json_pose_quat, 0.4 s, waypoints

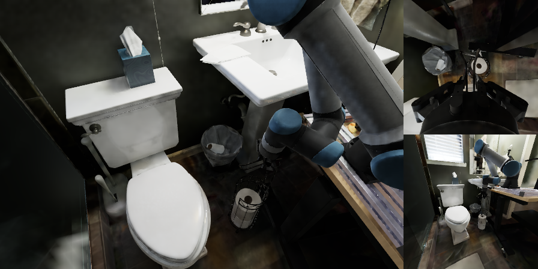R 252 -150 632, -8 -22 -97, -16 96 -21, 24. Camera 565 273 1275, -11 -68 -72, -99 16 0
{"arm": {"position": [0.252, -0.150, 0.632], "rotation": [0.047, 0.077, -0.990, 0.108], "gripper": 0.024}}

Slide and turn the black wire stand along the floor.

{"arm": {"position": [0.287, -0.126, 0.632], "rotation": [0.016, 0.331, -0.936, 0.116], "gripper": 0.000}}
